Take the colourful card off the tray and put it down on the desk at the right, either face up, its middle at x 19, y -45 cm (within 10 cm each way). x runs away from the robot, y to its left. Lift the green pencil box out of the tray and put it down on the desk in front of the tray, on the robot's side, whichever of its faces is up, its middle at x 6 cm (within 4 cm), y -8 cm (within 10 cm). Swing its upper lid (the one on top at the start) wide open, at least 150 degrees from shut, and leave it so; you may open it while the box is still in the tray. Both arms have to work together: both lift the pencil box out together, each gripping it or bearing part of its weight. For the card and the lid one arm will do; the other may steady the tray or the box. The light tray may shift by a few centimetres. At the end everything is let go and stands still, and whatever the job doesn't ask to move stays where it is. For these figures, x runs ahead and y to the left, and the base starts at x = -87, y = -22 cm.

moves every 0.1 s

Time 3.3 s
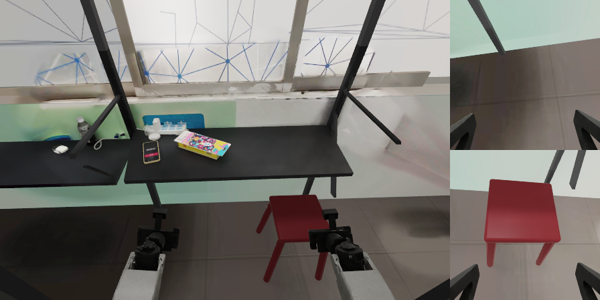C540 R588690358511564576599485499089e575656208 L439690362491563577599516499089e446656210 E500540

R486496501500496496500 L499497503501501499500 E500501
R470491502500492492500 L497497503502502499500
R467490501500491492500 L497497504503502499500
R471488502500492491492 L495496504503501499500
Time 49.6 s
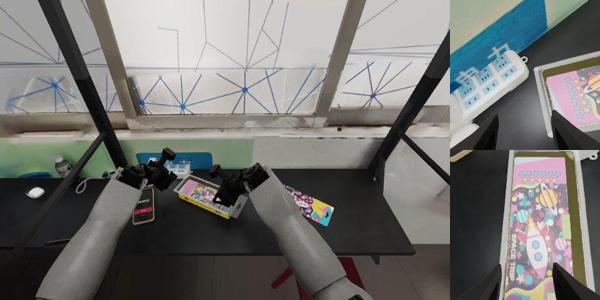C541 R491664379438575525541503591047e563636264 L448656399531567568577523441048e416631255 E500540

R508497512503502499500 L498504503494513511500
R507496512503502499500 L495499503495514510500
R507496512503502499500 L494501503495514510500
R507497511503503499500 L495502502495513510500
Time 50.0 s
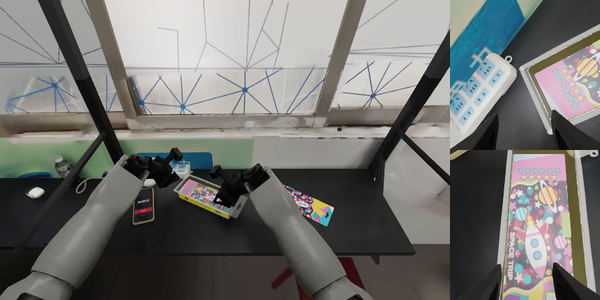C541 R491665380439575526541503591047e563636264 L450656400535575555559528424048e411622263 E500540

R506496511504502499500 L498503502495513510500
R505496508 L499503501494514510500
R504497507 L499502502494514510500
R505498507 L498501503495513510500
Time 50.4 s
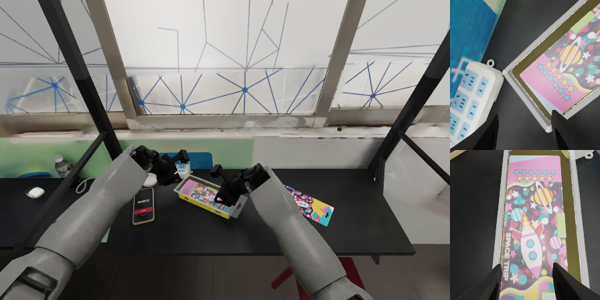C541 R492665380439574527541501591047e563636264 L453658399536584541537528411048e409615271 E500540

R505498508 L498501503495513510500
R504498506 L499503502495514510500
R503499505 L500503503495514510500
R502500504 L502502503495514509500
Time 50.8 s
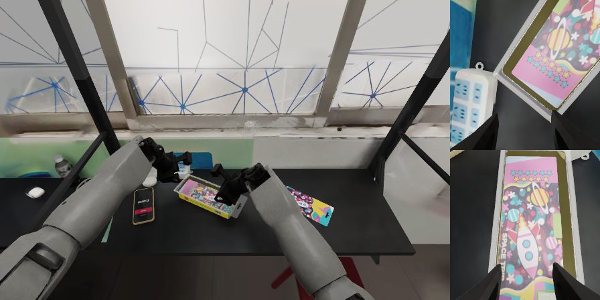C541 R492665381439574528542500591047e563636265 L454659399530591528513525404048e411608278 E500540

R502500504 L506502502494514509500
R502499504 L507502502494514509500
R503499504 L506502502495514509500
R502499504 L506502502495514509500
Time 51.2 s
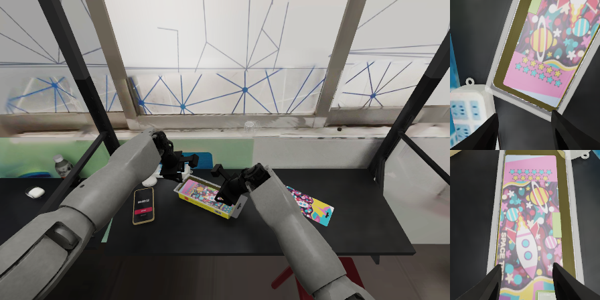C541 R492665382439574528542500591047e563636265 L457660399523596515489518402048e416603286 E500540

R502500504 L505503501494514510500
R502500503 L505504501494514510500
L507503502495514509500
R501501501 L507503502495513509500
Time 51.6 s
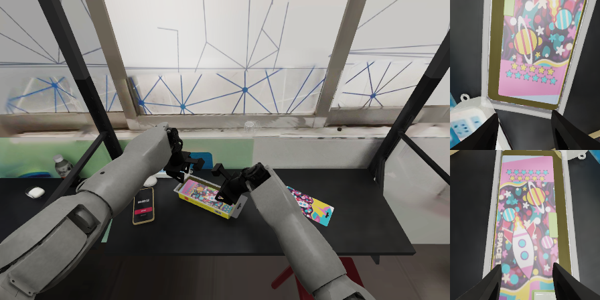C541 R493665382439574528542500591047e563636265 L459662400512599504467508406048e423599293 E500540

R501502501 L506504501495513509500
R501503501 L505506500497508505500
R500503500 L503508499498502502500
R500502500 L500510497
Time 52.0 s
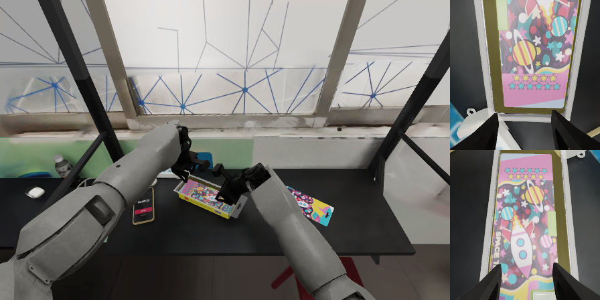C541 R493666383439574529542500591047e563636265 L463662400507600500456504410048e429597296 E500540

R500502500 L497511497499500502500
R500503500 L498511496
R500502500 L497510496
L497507497e499499501
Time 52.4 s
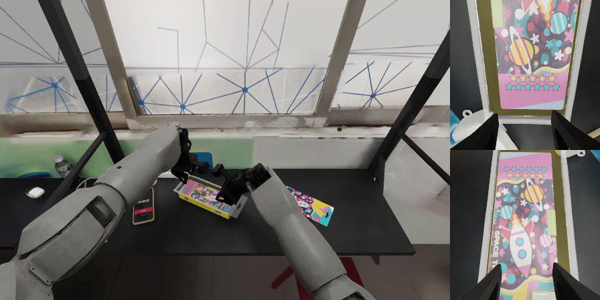C541 R493666383440574529542499591047e563636265 L462665400506600500456503410048e429597296 E500540

L498505497e499498501
L497504498
L496501500
L496502499
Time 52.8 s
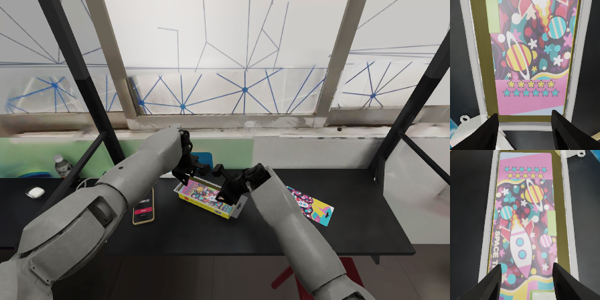C541 R493666383439574529542499591047e563636265 L463666399506600500455502411048e429597296 E500540

L497503498
L497502499
L497502499
L498501500
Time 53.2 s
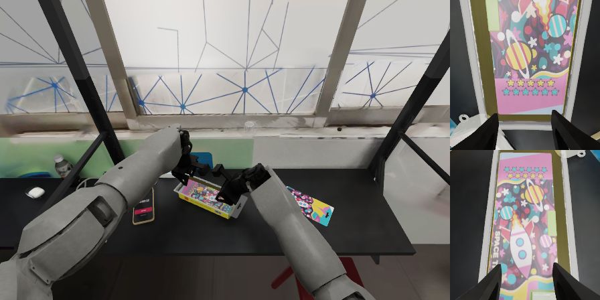C541 R493666383439574529542499591047e563636265 L462666399506600500456502410048e429597296 E500540

hold
hold
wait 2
L501499498501494496500
L501498496503488492500
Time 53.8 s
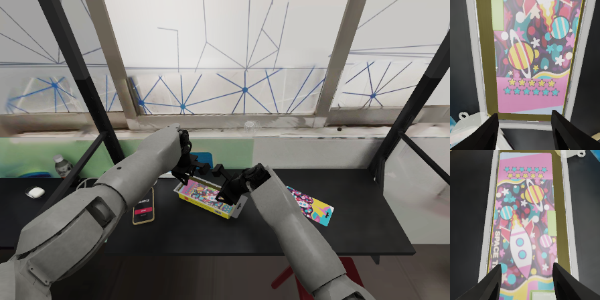C541 R493666383439574529542499591047e563636265 L463665399509600501461505408048e428598295 E500540

R499500500 L498497495505486490500
R499499500 L493501492504486492500
L494502491503485491500
R500499500 L498501492504486490500
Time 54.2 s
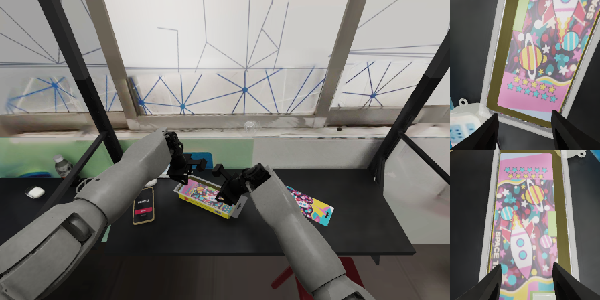C541 R493666383439574529542500591047e563636265 L462663398521597511483515403048e419602288 E500540

L499499493504486491500
R500498500 L498500492504486491500
L499501492504486491500
L499502491504487491500
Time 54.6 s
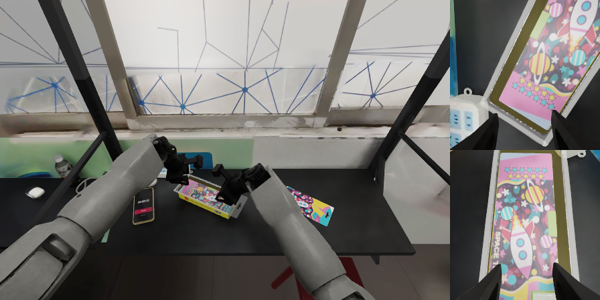C541 R493666383439574529542500591047e563636265 L462661397531592524506523403048e413608280 E500540

R500499502 L500503491504487491500
R500499503499501499500 L500503490504486490500
R499498505499501499496 L500504488503486490505
R498498506 L501506487503486491505
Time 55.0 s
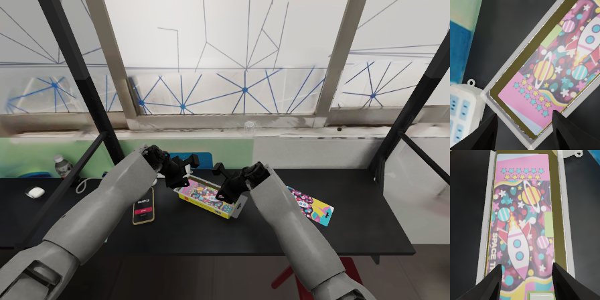C541 R493666384440575529543500590045e562635266 L462659395537585537530527408051e409615271 E500540

R497498506500500499494 L502507487504486491507
R497498507 L503507486504487491505
R497498507500500498495 L504508485503487490506
R497498507e501493511 L505508486503487490500
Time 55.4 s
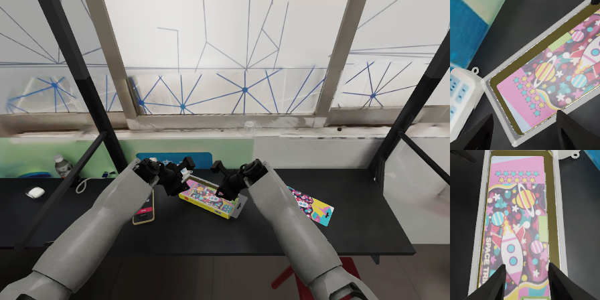C541 R492666386441576528543500590038e561633269 L460660392538577551552528419058e409623260 E500540

R497498507499499499495e502493511 L506507486503487490506
R499498508 L510507485503487490505
R501497510500501498494 L510508485503487489506
R500498509 L510508486504487489500
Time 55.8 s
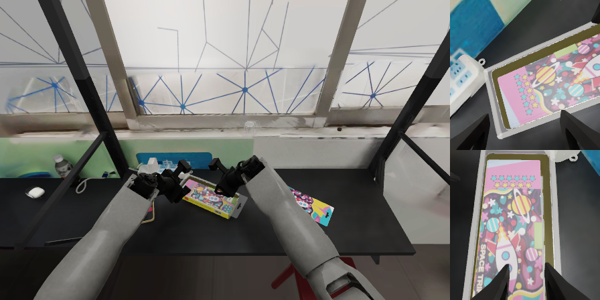C541 R491665389443577527543500590031e561631273 L460660388536568563570524433065e414632249 E500540

R499499508500500499495 L509508486504487490506
R497499507499500499500 L510507485503487489505
R497498507499500499495 L510506486503487489506
R496496508 L509506487504487489500
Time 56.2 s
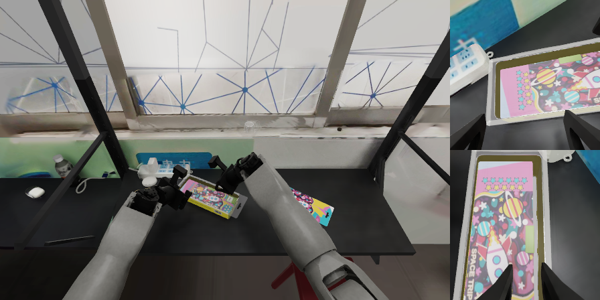C541 R491665392444578527543500590025e560628276 L460660385531559574585518451072e424641237 E500540

R496497511500500498500 L511511485505488488509
R495498514499500496500 L512516482505489487507
R493497519498500496500 L513525480506492486513
R492494522498500496500 L513528480507495487510
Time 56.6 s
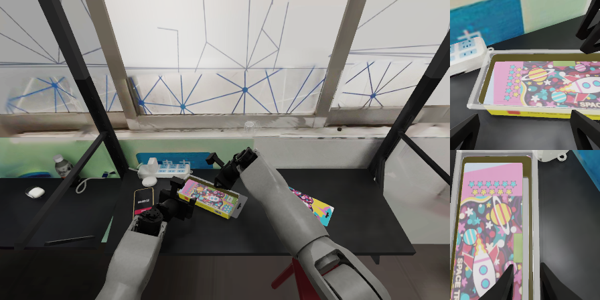C541 R490666397448582524544501590024e556623281 L463665379529546584593507464085e436648226 E500540

R493494516e495480519 L508521486503497492506
R494496511e499486513 L509518493502501494500
R499500508500500498500 L511511501505504495500
R504504506 L508506502504504496500
